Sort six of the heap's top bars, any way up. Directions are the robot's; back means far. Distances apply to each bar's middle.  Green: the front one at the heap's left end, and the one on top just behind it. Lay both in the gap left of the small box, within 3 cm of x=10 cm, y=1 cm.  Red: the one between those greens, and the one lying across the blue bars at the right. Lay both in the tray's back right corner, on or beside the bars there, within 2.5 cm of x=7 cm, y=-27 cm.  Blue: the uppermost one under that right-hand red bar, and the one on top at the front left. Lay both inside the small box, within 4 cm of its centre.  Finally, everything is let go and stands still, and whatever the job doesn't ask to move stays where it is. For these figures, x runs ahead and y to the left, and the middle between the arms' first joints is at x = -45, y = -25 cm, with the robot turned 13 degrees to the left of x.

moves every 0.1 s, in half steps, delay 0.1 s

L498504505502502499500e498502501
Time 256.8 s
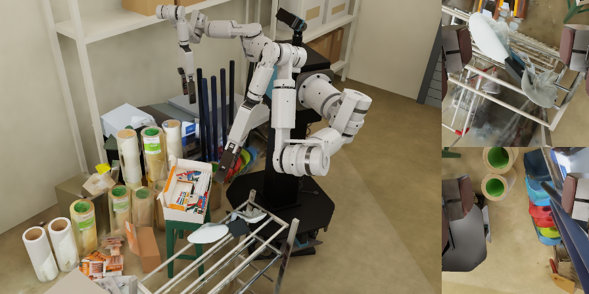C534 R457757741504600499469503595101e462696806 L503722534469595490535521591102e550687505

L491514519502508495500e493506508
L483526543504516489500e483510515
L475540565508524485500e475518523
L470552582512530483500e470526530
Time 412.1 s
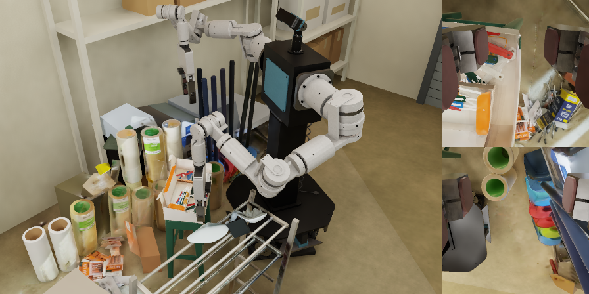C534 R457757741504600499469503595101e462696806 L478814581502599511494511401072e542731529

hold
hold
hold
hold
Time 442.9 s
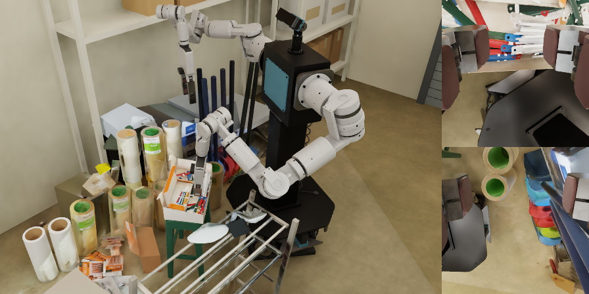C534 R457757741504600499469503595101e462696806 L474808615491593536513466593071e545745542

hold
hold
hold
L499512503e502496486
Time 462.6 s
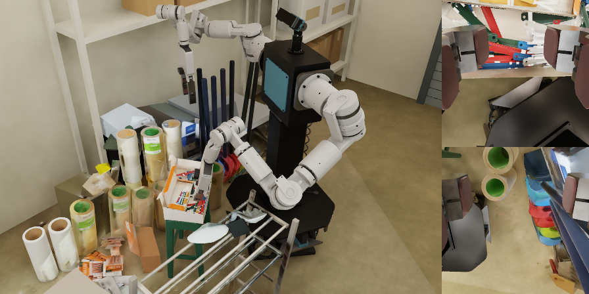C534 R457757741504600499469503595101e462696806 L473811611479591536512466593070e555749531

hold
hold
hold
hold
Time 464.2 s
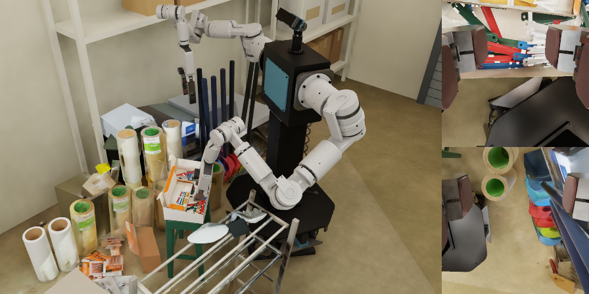C534 R457757741504600499469503595101e462696806 L473811611479591536512466593071e555749531

hold
hold
hold
hold
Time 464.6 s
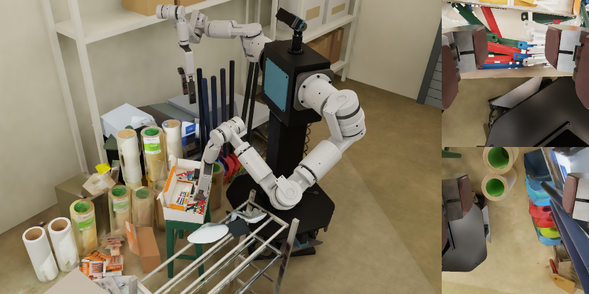C534 R457757741504600499469503595101e462696806 L473811611479591536512466593070e555749531

hold
hold
hold
hold
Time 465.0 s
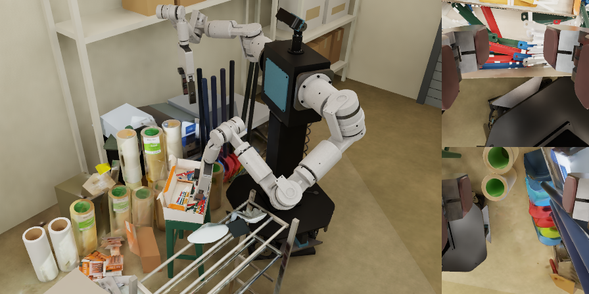C534 R457757741504600499469503595101e462696806 L473811611479591536512466593069e555749531

hold
hold
hold
hold
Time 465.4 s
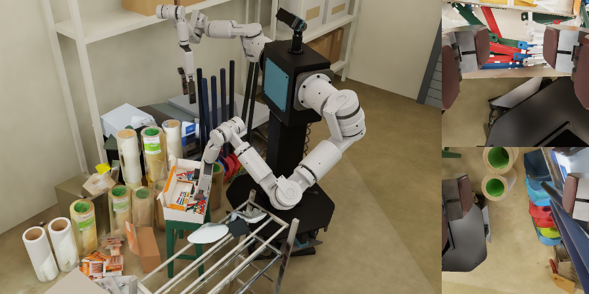C534 R457757741504600499469503595101e462696806 L473811611479591536512466593070e555749531

hold
hold
hold
hold
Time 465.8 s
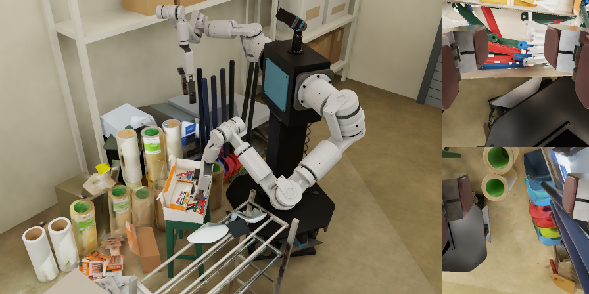C534 R457757741504600499469503595101e462696806 L473811611479591536512466593072e555749531

hold
hold
L500500500500500500505
hold
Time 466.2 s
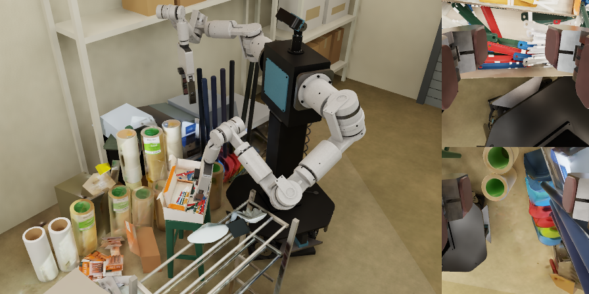C534 R457757741504600499469503595101e462696806 L473811611479591536512466593073e555749531

hold
hold
hold
hold
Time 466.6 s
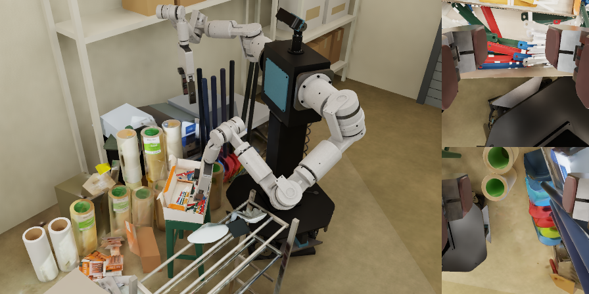C534 R457757741504600499469503595101e462696806 L473811611479591536512466593073e555749531

hold
Le498498501
L497498499498506501500e495496503
L495496498496512502500e487492506
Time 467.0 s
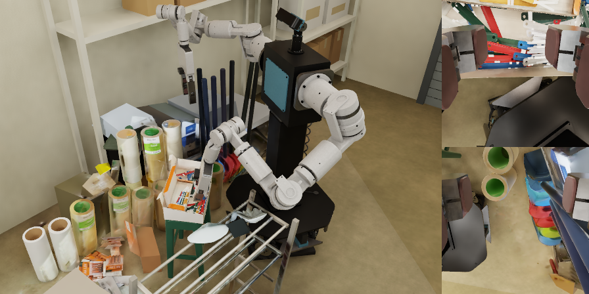C534 R457757741504600499469503595101e462696806 L473811611479591536512466593071e554748531

L492496497495516503500e482486508
L488494497495520503500e476482511
L486492498493526503500e471478514
L486488498493530503500e466474518
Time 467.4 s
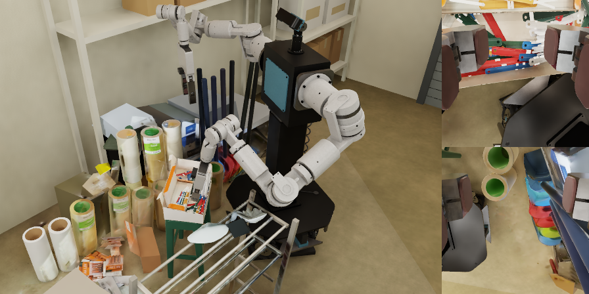C534 R457757741504600499469503595101e462696806 L471810610482592535526470592069e551745533

L486486498493532503500e465470519
L485484496491536504500e462468522
L488480497491540504500e461464525
L488478499493542503500e461460525
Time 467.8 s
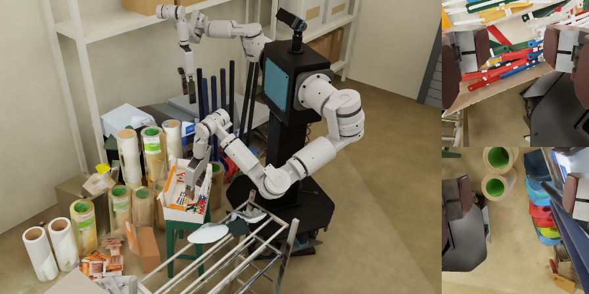C534 R457757741504600499469503595101e462696806 L468807609488594533550477583070e543739537

L488476499493542503500e462458527
L490474498493544503500e463456529
L493472499495546503500e463454530
L496470500495546503500e466454531
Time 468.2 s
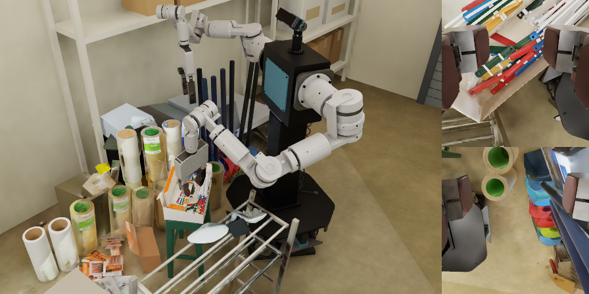C534 R457757741504600499469503595101e462696806 L467803608496595530576483563071e536731542

L498468501496544502500e468454530
L501466502498544501500e472454531
L501466502499542503500e474456530
L501468502499540503500e478458528
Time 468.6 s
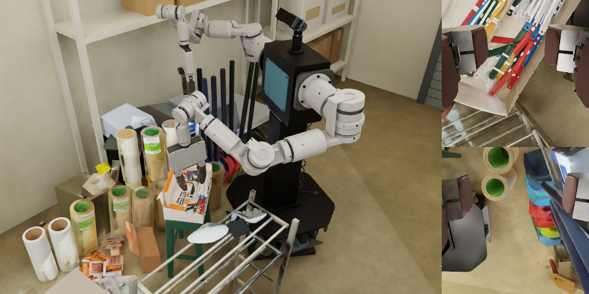C534 R457757741504600499469503595101e462696806 L467796608505596528593485534073e529721549

L504468500498538501500e479458530
L505468502500534500500e482460528
L505472502501532502500e485466525
L505476502501528502500e488470521
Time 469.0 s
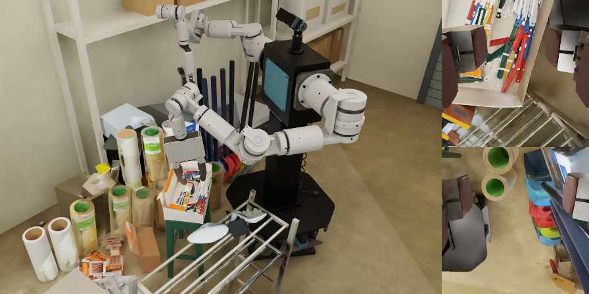C534 R457757741504600499469503595101e462696806 L468790609511596526599487507073e525713554

L505478502502524499500e490472520
L504482500502518499500e491476518
L503486501500512500500e494484511
L503492501500508500500e497490508
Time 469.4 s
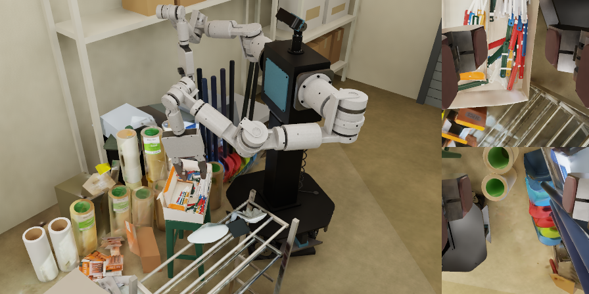C534 R457757741504600499469503595101e462696806 L469786609515596524599487491071e523709558

Le499496503
hold
hold
hold
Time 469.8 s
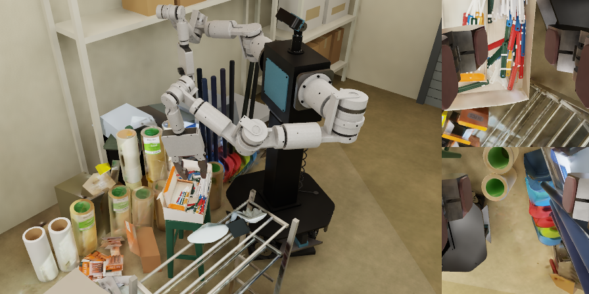C534 R457757741504600499469503595101e462696806 L469785609516596524598487489070e523708558

L498500501500500500505
hold
hold
hold
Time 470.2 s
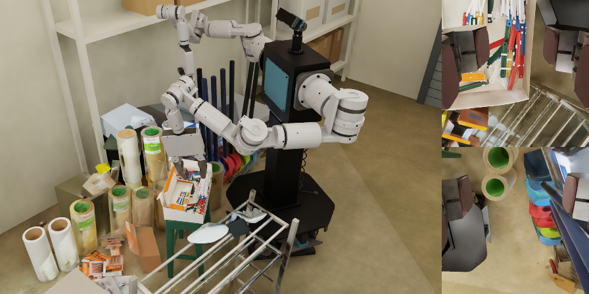C534 R457757741504600499469503595101e462696806 L469785609516596524598487489070e523707559

hold
hold
hold
hold
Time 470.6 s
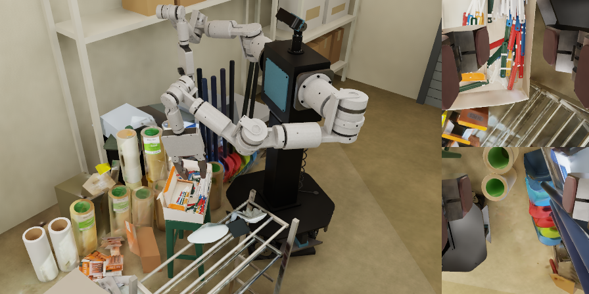C534 R457757741504600499469503595101e462696806 L469785609516596524598487489070e523707559

hold
hold
hold
hold
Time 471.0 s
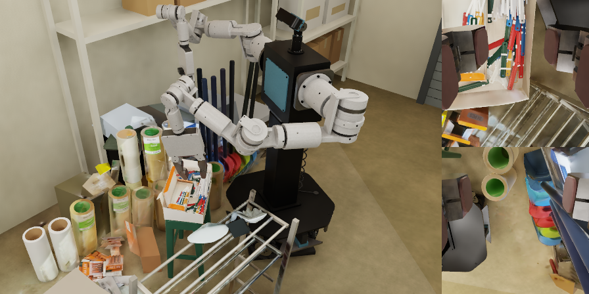C534 R457757741504600499469503595101e462696806 L469785609516596524598487489072e523707559

hold
hold
hold
hold
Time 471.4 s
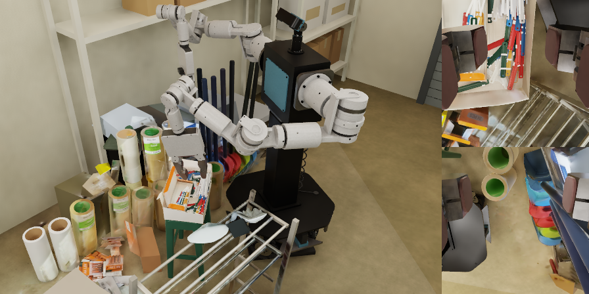C534 R457757741504600499469503595101e462696806 L469785609516596524598487489073e523707559

hold
hold
hold
hold
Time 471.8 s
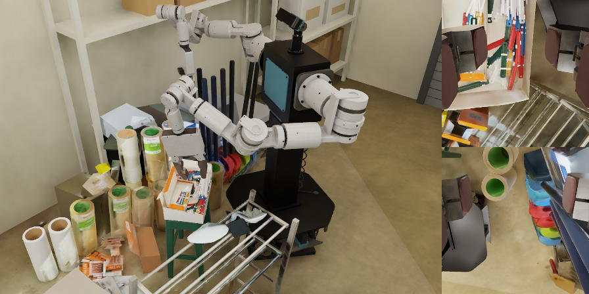C534 R457757741504600499469503595101e462696806 L469785609516596524598487489072e523707559

hold
hold
hold
hold
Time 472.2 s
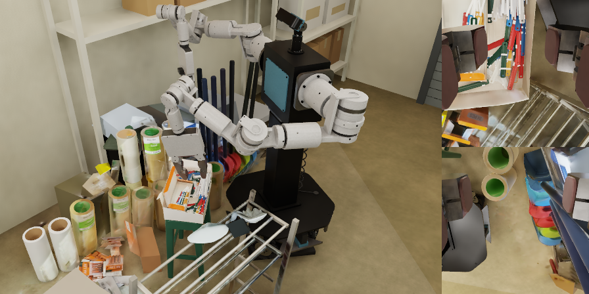C534 R457757741504600499469503595101e462696806 L469785609516596524598487489070e523707559

hold
hold
hold
hold
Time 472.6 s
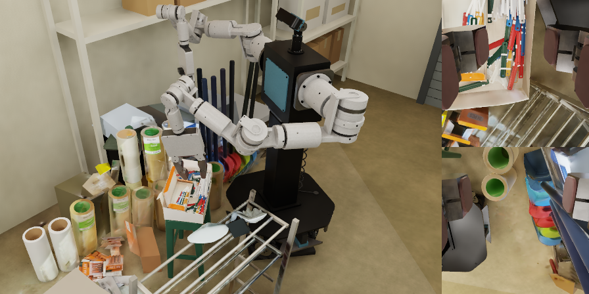C534 R457757741504600499469503595101e462696806 L469785609516596524598487489070e523707559

hold
hold
hold
hold
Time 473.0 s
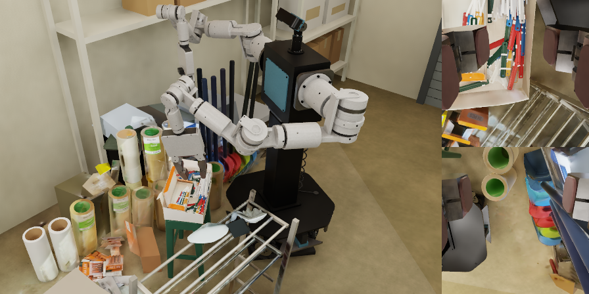C534 R457757741504600499469503595101e462696806 L469785609516596524598487489070e523707559

hold
hold
hold
L502500499500500500505
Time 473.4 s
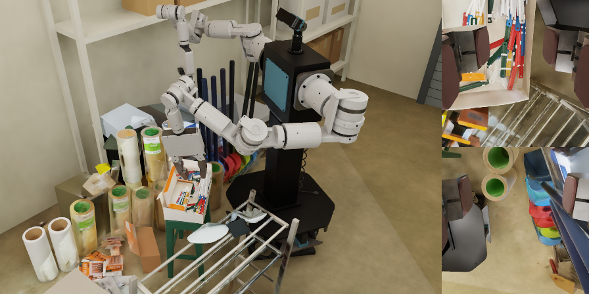C534 R457757741504600499469503595101e462696806 L469785609516596524598487489071e523707559

hold
hold
hold
hold
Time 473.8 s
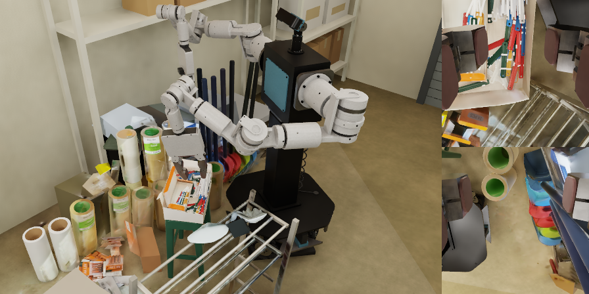C534 R457757741504600499469503595101e462696806 L469785609516596524598487489072e523707559

hold
hold
hold
hold
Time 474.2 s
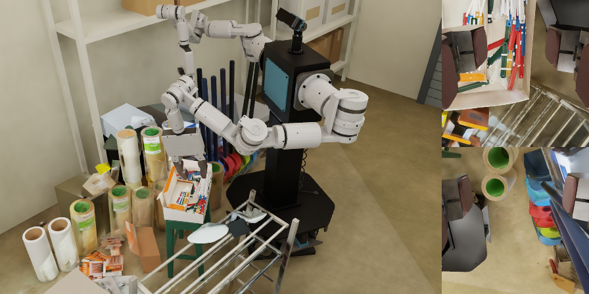C534 R457757741504600499469503595101e462696806 L469785609516596524598487488073e523707559

hold
hold
hold
hold
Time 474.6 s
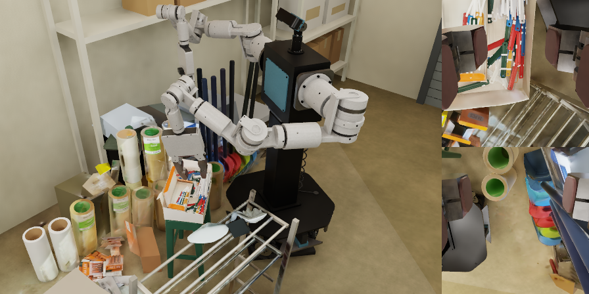C534 R457757741504600499469503595101e462696806 L469785609516596524598487488071e523707559

hold
hold
hold
hold
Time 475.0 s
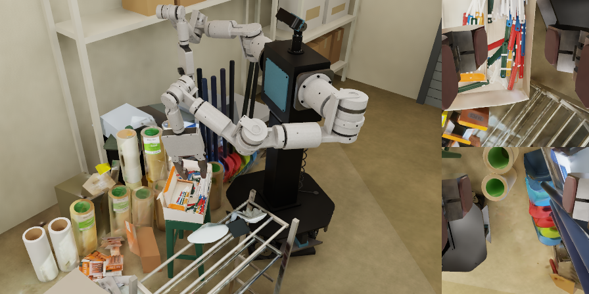C534 R457757741504600499469503595101e462696806 L469785609516596524598487488070e523707559

hold
hold
hold
L500492487e500496487
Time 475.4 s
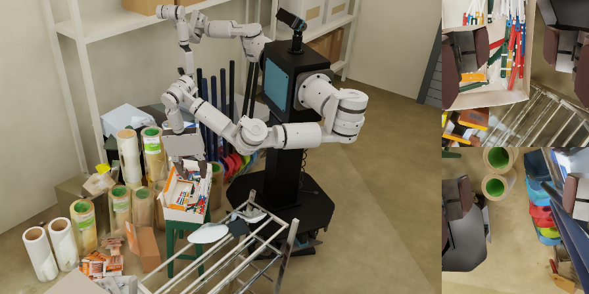C534 R457757741504600499469503595101e462696806 L469785609516596524598487488070e523707557

L503468450502494499500e507486453
L510436403504488500500e516474411
L523414365504486500500e529466378
L539404347503486501500e544458367
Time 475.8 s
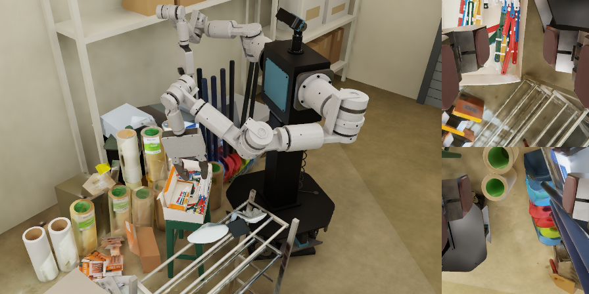C534 R457757741504600499469503595101e462696806 L472777595515595527599486493071e525704546

L551406346501486502500e555458368
L558418360501488502500e561464381
L555438390501490502500e556474407
L538462431501494502500e537486443
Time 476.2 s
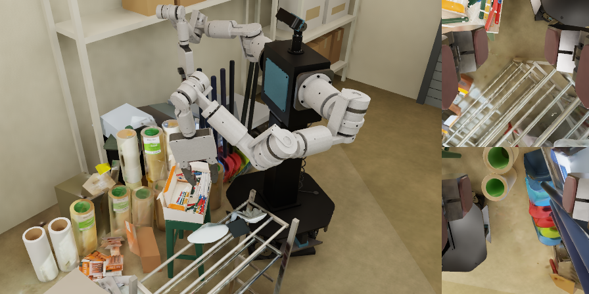C534 R457757741504600499469503595101e462696806 L483758567512595529599487502072e535696522

L516484473e516494477
L502496495
hold
hold
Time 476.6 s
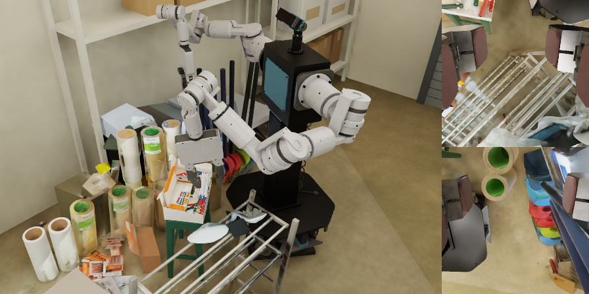C534 R457757741504600499469503595101e462696806 L487755560512595530599487504073e539695515

hold
L500500500500500500505
hold
hold
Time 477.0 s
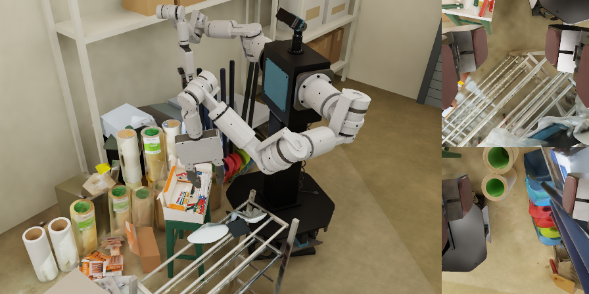C534 R457757741504600499469503595101e462696806 L487755560512595530599487504071e539695515

hold
hold
hold
hold
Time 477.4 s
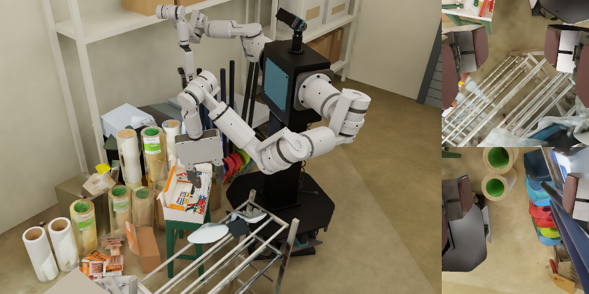C534 R457757741504600499469503595101e462696806 L487755560512595530599487504070e539695515

L500500500500500500505
hold
R498502492e497502493
R498512472e487506473
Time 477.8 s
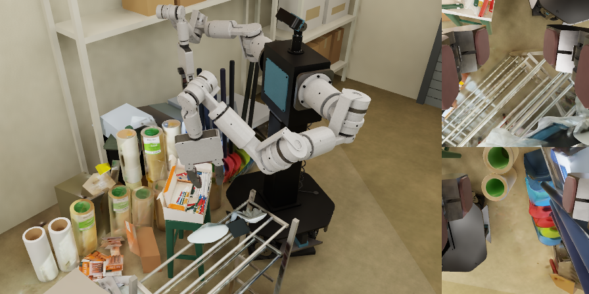C534 R457757740504600499469503595101e461696805 L487755560512595530599487504070e539695515

R495524443503502501500e476512445
R496534416506502504500e468514413
R501540394507500506500e465516388
R506546376508498507500e469518369
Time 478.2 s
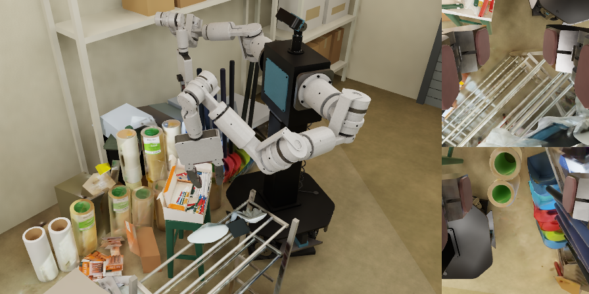C534 R456762727503600502471499596101e457699792 L487755560512595530599487504071e539695515

R512548366508498512500e478516354
R522548357508498516500e489512344
R529544354507496519500e502508340
R534538356504494522500e517504342
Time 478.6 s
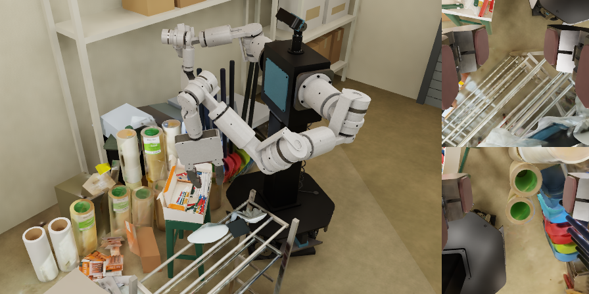C534 R458772700493599507472491596101e453701762 L487755560512595530599487504072e539695515

R538530363501494526500e529500350
R539522371499494527500e538496363
R540514386498492523500e543494380
R536508406496492520500e542494405
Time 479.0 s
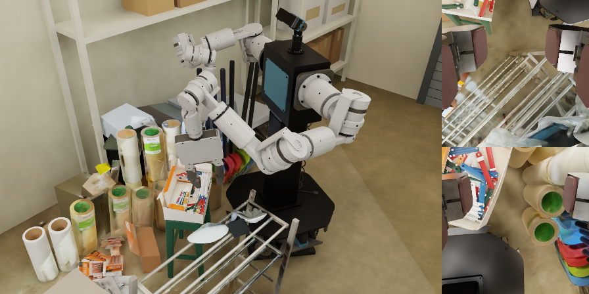C534 R465778672474596507472485595101e459701733 L487755560512595530599487504073e539695515

R527504430496494515500e534494431
R518500458498496510500e521494459
R508500483e509498482
R503500496
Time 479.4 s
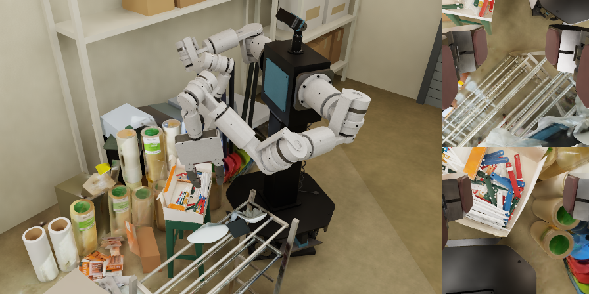C534 R470779660465594504470484594101e465700720 L487755560512595530599487504072e539695515

hold
hold
hold
hold
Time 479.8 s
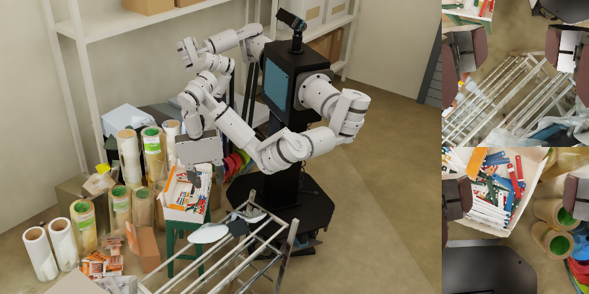C534 R470779660465593504470484594101e465700720 L487755560512595530599487504071e539695515

hold
hold
hold
hold
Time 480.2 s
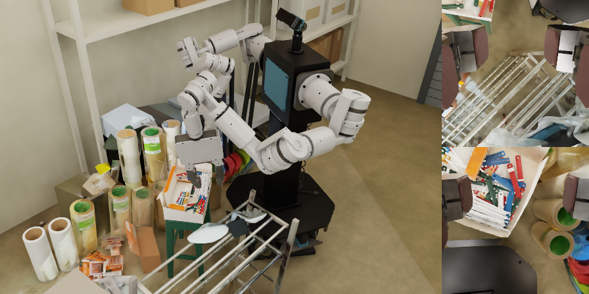C534 R470779660465593504470484594101e465700720 L487755560512595530599487504070e539695515

hold
hold
hold
hold
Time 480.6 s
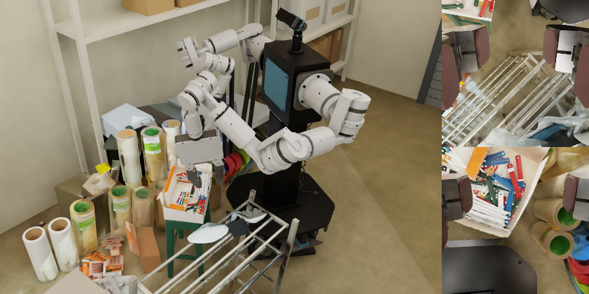C534 R470779660465593504470484594101e465700720 L487755560512595530599487504070e539695515

hold
R498500501504486500460
R499500503511470499460
R499500503508482498483
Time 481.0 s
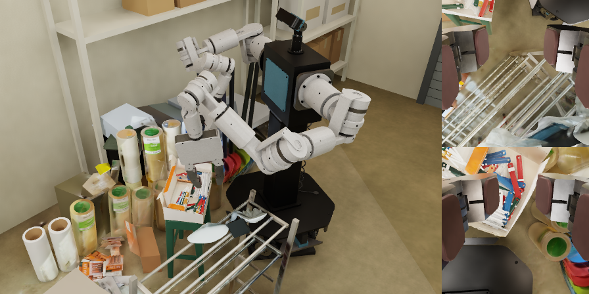C534 R470779660465593504463482591056e465700720 L487755560512595530599487504071e539695515

R498500501502496499469
R500500500500500500509
hold
hold
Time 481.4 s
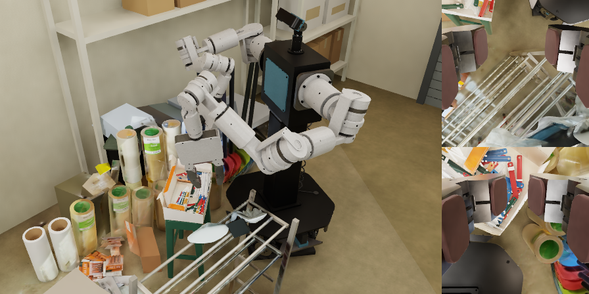C534 R470779660465593504459480589028e465699720 L487755560512595530599487504073e539695515

R500500500500500500508
hold
hold
R500500500500500500508
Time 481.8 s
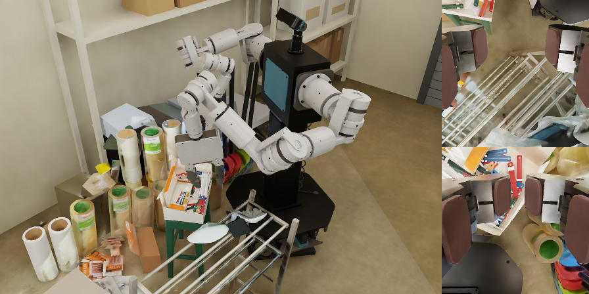C534 R470779660465593504459480589029e465699720 L487755560512595530599487504072e539695515

hold
hold
R500500500500500500506
hold
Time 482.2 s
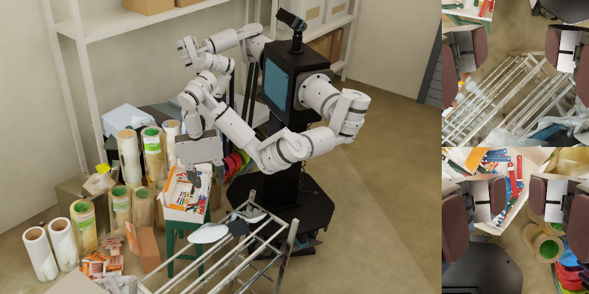C534 R470779660465593504459480589031e465699720 L487755560512595530599487504070e539695515

hold
R500500500500500500505
hold
hold
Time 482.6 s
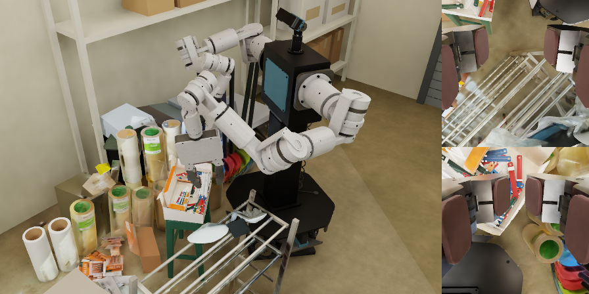C534 R470779660465593504459480589029e465699720 L487755560512595530599487504070e539695515

hold
hold
R500500500500500500507
hold
